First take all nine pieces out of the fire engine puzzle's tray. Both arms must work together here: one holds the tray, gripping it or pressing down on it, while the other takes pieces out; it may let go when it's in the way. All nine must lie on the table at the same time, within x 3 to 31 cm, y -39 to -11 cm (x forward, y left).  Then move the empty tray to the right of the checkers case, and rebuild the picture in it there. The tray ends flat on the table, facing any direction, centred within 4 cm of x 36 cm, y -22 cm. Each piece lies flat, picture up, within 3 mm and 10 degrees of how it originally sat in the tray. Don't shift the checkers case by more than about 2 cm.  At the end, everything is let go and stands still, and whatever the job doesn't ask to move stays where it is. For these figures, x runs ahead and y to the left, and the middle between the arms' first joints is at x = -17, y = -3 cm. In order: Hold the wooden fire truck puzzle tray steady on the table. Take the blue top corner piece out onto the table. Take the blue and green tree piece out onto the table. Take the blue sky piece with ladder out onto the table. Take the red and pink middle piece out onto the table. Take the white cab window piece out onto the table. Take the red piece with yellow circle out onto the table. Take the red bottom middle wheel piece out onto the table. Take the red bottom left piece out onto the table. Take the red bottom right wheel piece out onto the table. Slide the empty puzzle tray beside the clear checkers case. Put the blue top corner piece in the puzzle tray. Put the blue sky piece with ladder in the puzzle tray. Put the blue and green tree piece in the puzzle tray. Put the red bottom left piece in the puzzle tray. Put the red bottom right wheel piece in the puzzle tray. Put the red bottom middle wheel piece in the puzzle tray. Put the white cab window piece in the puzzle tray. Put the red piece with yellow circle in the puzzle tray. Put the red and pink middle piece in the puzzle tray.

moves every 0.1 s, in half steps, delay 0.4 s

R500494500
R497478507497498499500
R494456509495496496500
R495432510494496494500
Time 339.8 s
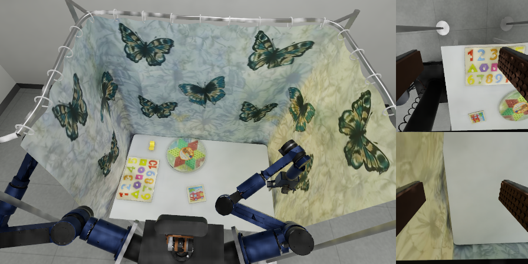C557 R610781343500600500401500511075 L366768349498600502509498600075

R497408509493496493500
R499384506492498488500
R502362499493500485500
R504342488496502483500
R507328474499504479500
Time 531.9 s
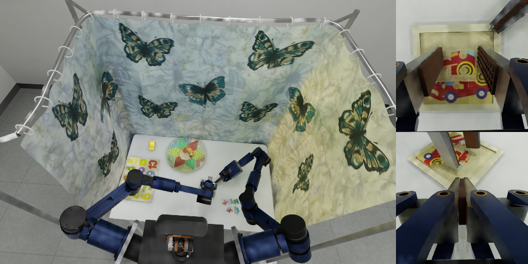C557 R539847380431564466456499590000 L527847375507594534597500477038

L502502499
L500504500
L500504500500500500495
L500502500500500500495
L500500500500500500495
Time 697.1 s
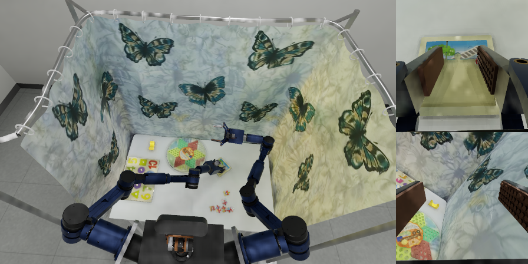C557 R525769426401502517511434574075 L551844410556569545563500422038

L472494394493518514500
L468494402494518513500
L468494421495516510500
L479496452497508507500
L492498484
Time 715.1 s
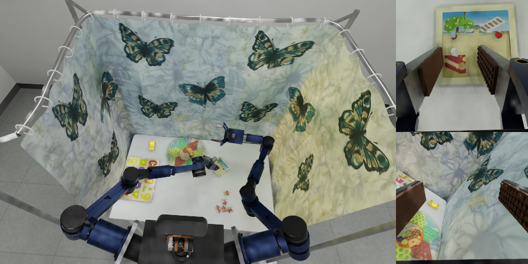C557 R525769426401502517511434574075 L539845411538586533563501422038

L503500498
L504500495497500499500
L502498496
hold
hold
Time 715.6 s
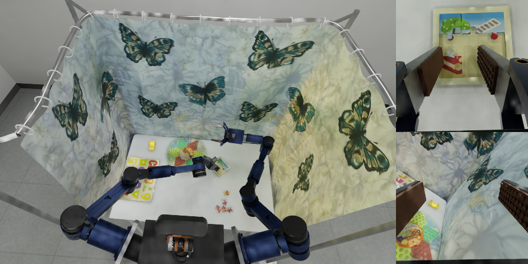C557 R525769426401502517511434574075 L540845411539586533563501422038

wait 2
L513504475500508500500
L541510409501526502500
L567514338501544502500
L571512300500554500500
L556504309499550498500
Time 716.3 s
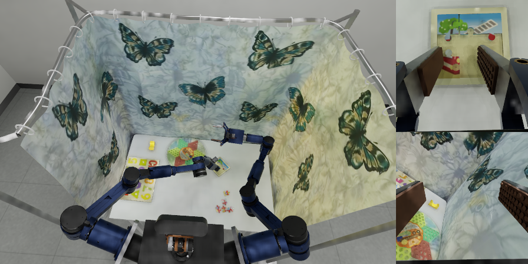C557 R525769426401502517511434574075 L541845409539587531562500422038

L532500370499532498500
L511500447500512500500
L502500492
hold
hold
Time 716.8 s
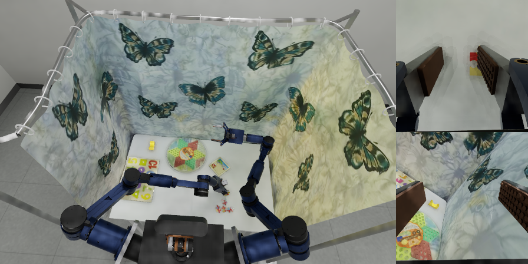C557 R525769426401502517511434574075 L556847368548587515528500404038

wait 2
L499502498
L499504498
L500504500
L500504500
L499504498
L499504498
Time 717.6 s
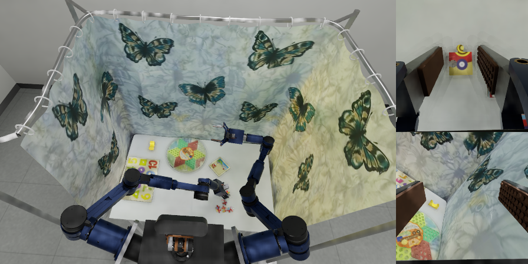C557 R525769426401502517511434574075 L557847364548586513525501403038

L500506500
L500504500499502498495
L500500500500502500495
L498500501500500500495
L498500501500500500495
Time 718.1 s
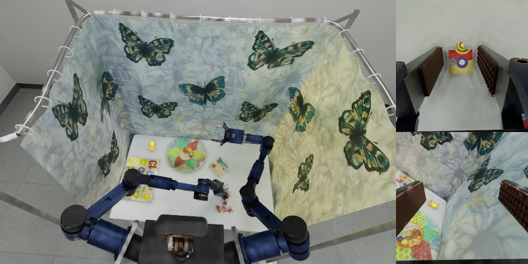C557 R525769426401502517511434574075 L556848364548587513525501403038

L500500500500500500495
L501500502500500500495
L500500500500500500495
L500500500500500500495
hold
